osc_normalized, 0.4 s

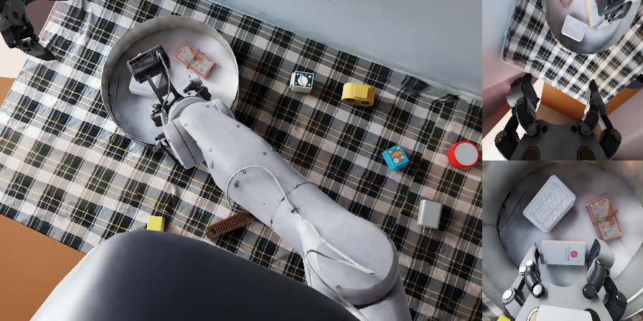R 421 247 19, 33 47 -82, 82 -57 0, 96. L 400 447 193, 22 -30 -93, -82 -57 -1, 94. Camera 193 -1 999, 17 8 -98, 42 -91 0

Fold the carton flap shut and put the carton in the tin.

[-0.002, 0.000, 0.054, -0.003, -0.002, -0.001, -0.57, 0.000, 0.000, 0.000, 0.000, 0.000, 0.000, -0.55]
